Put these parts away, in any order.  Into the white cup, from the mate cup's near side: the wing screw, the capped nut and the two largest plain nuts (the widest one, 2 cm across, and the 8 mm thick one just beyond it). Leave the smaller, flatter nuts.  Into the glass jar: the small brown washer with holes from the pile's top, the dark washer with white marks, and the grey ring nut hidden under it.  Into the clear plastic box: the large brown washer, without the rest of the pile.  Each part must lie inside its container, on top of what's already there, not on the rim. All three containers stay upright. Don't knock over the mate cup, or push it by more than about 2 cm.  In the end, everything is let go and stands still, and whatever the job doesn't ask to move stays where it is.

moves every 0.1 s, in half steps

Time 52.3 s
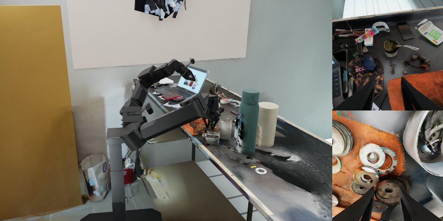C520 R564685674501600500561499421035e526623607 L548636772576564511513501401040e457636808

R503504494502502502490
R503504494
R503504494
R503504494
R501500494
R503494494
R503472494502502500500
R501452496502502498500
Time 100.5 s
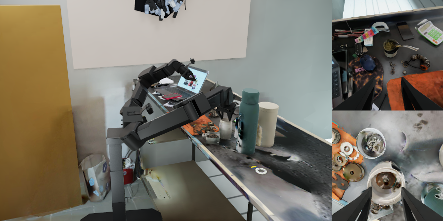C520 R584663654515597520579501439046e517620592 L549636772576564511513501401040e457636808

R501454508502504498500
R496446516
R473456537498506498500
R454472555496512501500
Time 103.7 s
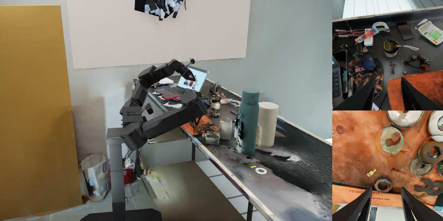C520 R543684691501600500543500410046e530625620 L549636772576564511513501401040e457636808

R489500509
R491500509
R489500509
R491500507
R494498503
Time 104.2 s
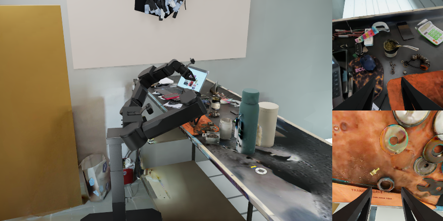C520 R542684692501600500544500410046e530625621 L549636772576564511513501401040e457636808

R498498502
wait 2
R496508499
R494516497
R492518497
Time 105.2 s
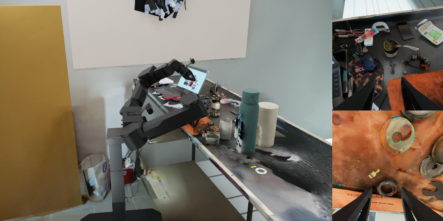C520 R540688692501600500545499411046e532627621 L549636772576564511513501401040e457636808

R502510498
R504510501
R504510499
R502506498
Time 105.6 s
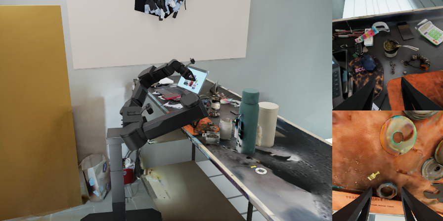C520 R540689692501600500545500411046e533628621 L549636772576564511513501401040e457636808

R502504498
R502504498
R502504498
R502504498
R502504498
R502504498
R502504498
hold
R500502498502502502476
R500500498500500502476
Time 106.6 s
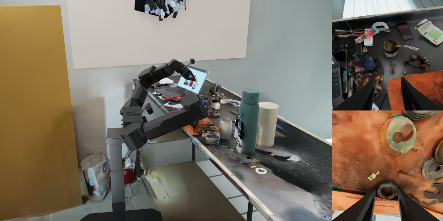C520 R540689692501600501544500410035e533629621 L549636772576564511513501401040e457636808

R500502500500500500487
R502500498500502500494
R500500498500500500494
R500500498500500500494
R500494498500500500504
R500486498
R504460497
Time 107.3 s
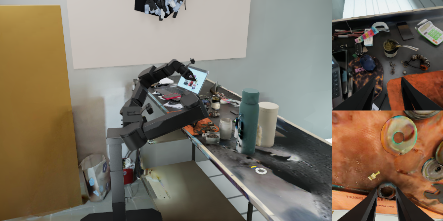C520 R540689692500600501545501411028e533629621 L549636772576564511513501401040e457636808

R509436495501502496500
R526416489506504489500
R539412483510506487500
R551426466510508487500
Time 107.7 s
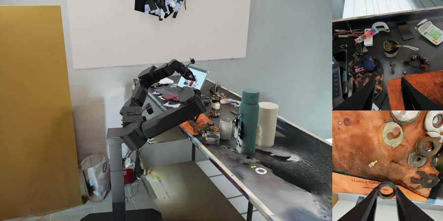C520 R541679690501600500548499412028e528622618 L549636772576564511513501401040e457636808

R558434461510506487500
R558442457508506489500
R562444456508506489500
R562448456510506489500e465476459
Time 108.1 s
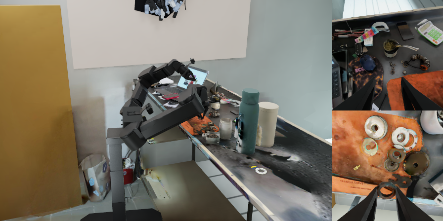C520 R552671681507600503548499412028e524619609 L549636772576564511513501401040e457636808

R563448454510508489500e465478459
R561446450508508489500
R563448452508506489500
R563450450508506489500
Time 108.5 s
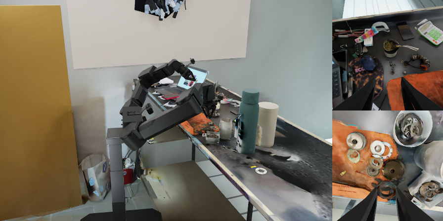C520 R563666673511599505548499412028e520618603 L549636772576564511513501401040e457636808

R561448450510508489500
R561446450510508489500e471482474
R561448450510506487500e472482480
R541454465507508491500
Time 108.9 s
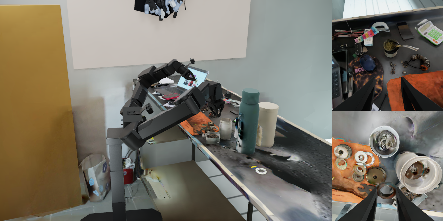C520 R573662665516598508547500412028e518617599 L549636772576564511513501401040e457636808

R534462468507508491500
R534466470507502491500
R535466466507504491500
R532470468507508491500e483490490
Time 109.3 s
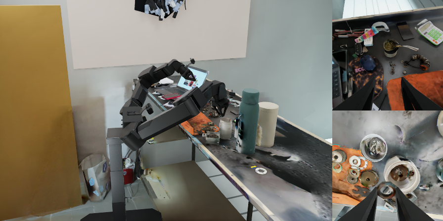C520 R578659660519598510547500412028e517618597 L549636772576564511513501401040e457636808

R523482479505504493500e485488494
R515486482503504494500
R514482486505504493500
R514484484505504495500
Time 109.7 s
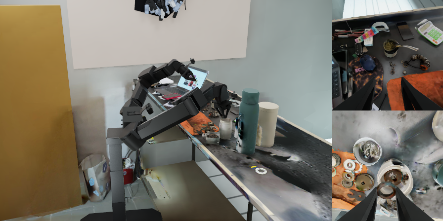C520 R581661658521597511547500412028e517617597 L549636772576564511513501401040e457636808

R512490483504502497500
R514490486505502495500
R516494484505504495500
R512494487504504497500
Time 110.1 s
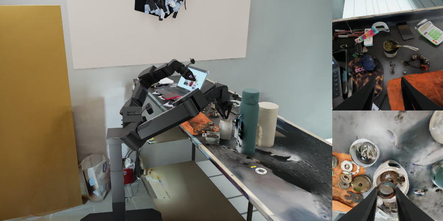C520 R582661657522597512547500412028e517618595 L549636772576564511513501401040e457636808

R507490491
R505486495
R505486495
R505486495
R505486495
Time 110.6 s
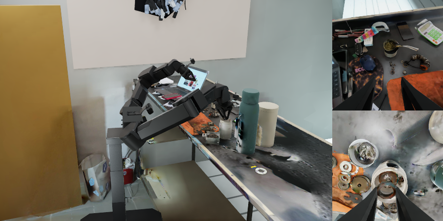C520 R583662656522597512546500411028e517618595 L549636772576564511513501401040e457636808

R505488495
R502492498
R500494500
R500494502
R500494500
R500496500
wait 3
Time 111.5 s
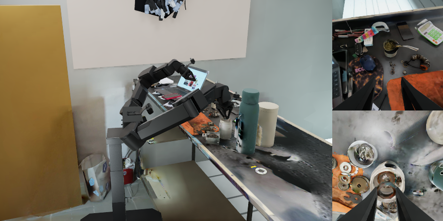C520 R583661656523597512545501411028e516618594 L549636772576564511513501401040e457636808

hold
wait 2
R500510500 L505524495499500506489
R500520500 L510546489498500512489
R498530500 L514570484498500518495
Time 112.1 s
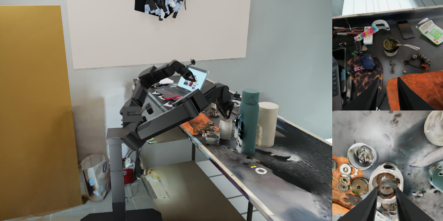C520 R584660655525596514545501410028e516619594 L549639772574567510515499401029e458636808

R496536501 L519584478499502522500
R496536503495496505500 L520586474499504522500e524486489
R496534503495498505500 L519582478499502520500e522484487
R496524503497498504514 L515574490504500519500
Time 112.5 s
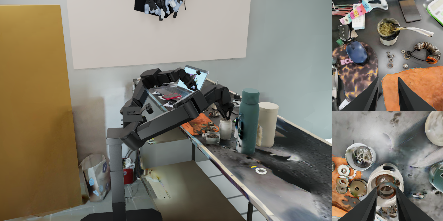C520 R584662655525596513545501410029e517619594 L553655769563577509515499401029e463636807

R496522503497496506508 L518564488500502516500
R498516502497498506500 L521580493499502522500
R500510502 L525584497499500522500
R499496504 L526578501497498520500
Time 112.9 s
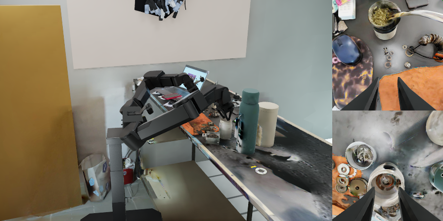C520 R584662655524596513545501411037e517619594 L556667768556583508514500401029e468637806

R501482504 L527576506495498520500
R494466497500498500500 L527578506497498520500
R482452496500492498500 L527578508498498518500e536508489
R466456483503488496500 L518550502498500512500e521500491
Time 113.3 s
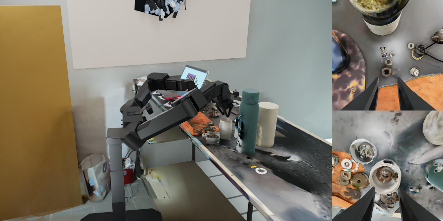C520 R582655654524596514548500413036e514618592 L561682768545589506513500401029e475639805

R460472468505486495500 L507520507
R449490455504484497500 L504502503
R443498462502482498500e455504442
R439500470500482498500e454502450 L504502501
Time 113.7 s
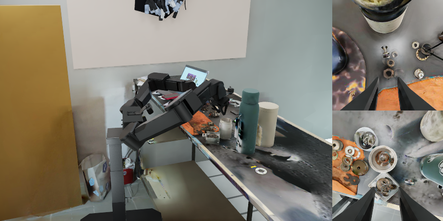C520 R575651646526594520556502417036e507618582 L561683769543590506514500401029e476639804

R440500466498486498500 L504502501
R443508462500486500500
R443508462500484500500
R442504464502484500500 Le499490496
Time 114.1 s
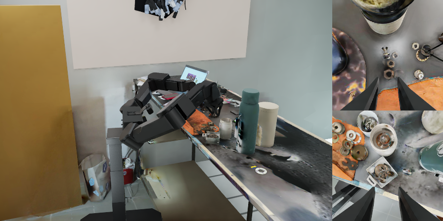C520 R564649637527593524564501423036e497622570 L562683769544590506514500401029e476638804

R440498468502484498500 Le497488496
R440498466502484498500
R442500466502484498500e449520457 L500484500
R462506483500490498500e464506479 L502488500
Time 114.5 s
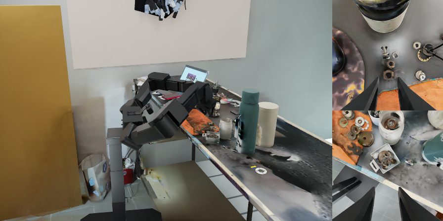C520 R555647630527592529571502429036e489627561 L562685769542590506514500401029e476638803

R468510484498492500500 L500494502
R466516483498486502500
R465512477502488500500
R476510487502492500500
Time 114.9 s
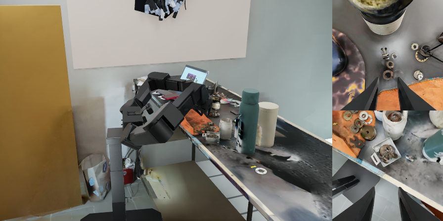C520 R550646626528590532575501433036e484630557 L562683769544590506514500401029e476637803

R478518495498492502500
R480522495497494504500
R481522493499494504500
R483520494500494502500
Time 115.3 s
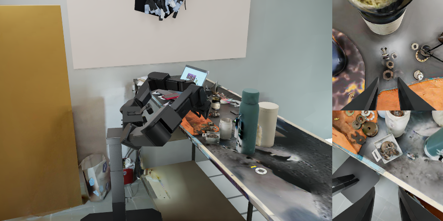C520 R547648624528590534577500436036e481632554 L562683769543590506514500401029e476637803

R482520496
R482520498498494502500e487504494
R482518496498494502500e487504494
R486516498
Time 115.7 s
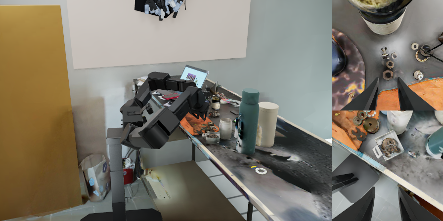C520 R545649622528590535578500438036e479634552 L562683769543590506514500401029e476637803

R492514503
R493512505
R493512505
R493512505
R493512505
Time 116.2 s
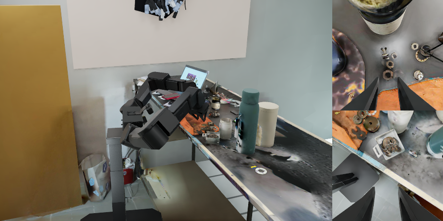C520 R544650622527590534578500438036e479634552 L562683769543590506514500401029e476637803

R496508503
R498504502
R498504502
hold
hold
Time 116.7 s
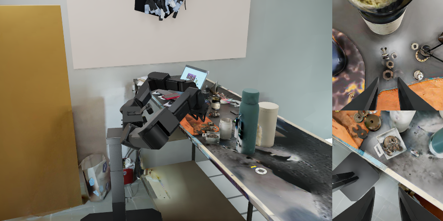C520 R544651622526590534579500439036e479634552 L562683769543590506514500401029e476637803

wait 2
L502510500
L504516501
L502522500
L502524498
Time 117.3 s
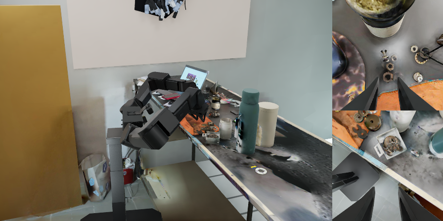C520 R544651622526590534579500439036e479634552 L563683769546589506514500401029e476637803

L502532498
L502536498
L500530500
L498526500
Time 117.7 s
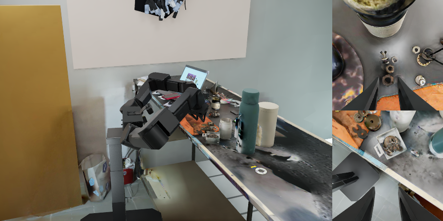C520 R544651622526590534579500439036e479634552 L564685769545589506514500401029e477638803

L498524500
L498526498
L496522497
L496520497
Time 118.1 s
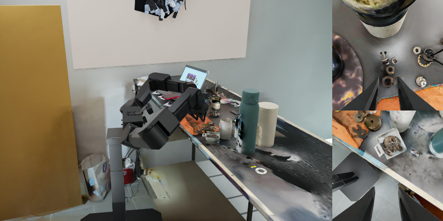C520 R544651622526590534579500439036e479634552 L564686769545589506514500401029e477639803

L496520497
L496520497
L496514497
L498506500
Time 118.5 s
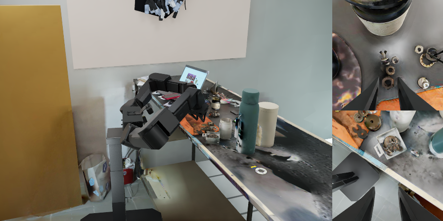C520 R544651622526590534579500439036e479634552 L564688769544590506514500401029e478639804

hold
hold
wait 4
L500502500500500500482
L500502500500500500482
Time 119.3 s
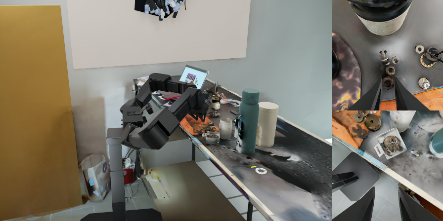C520 R544651622526590534579500439036e479634552 L564688769544590506514500401019e478639804

L500502500500500500491
L500500500500500498494
L500500500500500500494
L498500500500500500494
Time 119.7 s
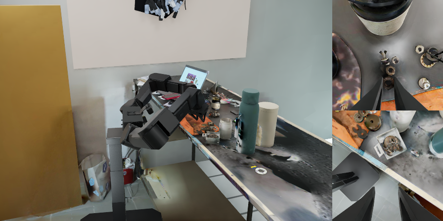C520 R544651622526590534579500439036e479634552 L564688769544590506514500401018e478639804

L500488500500500498504
L500478500
L489462489500504498500
L481448477500506498500
L490442454501512494500
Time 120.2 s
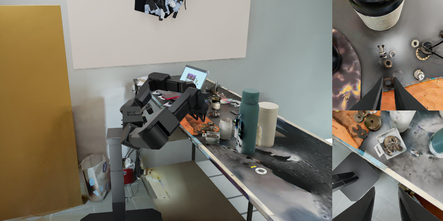C520 R544651622526590534579500439036e479634552 L561685767542590505512500401018e477638803

L500450436501516494500
L510462423503518496500
L517466420503518496500
L520470424503516496500
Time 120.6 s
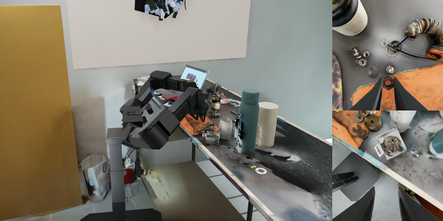C520 R544651622526590534579500439036e479634552 L562680754543590501502500400018e481634799

L524474429500514498500
L526476429500512498500
L531480434500510498500
L529486431500510500500
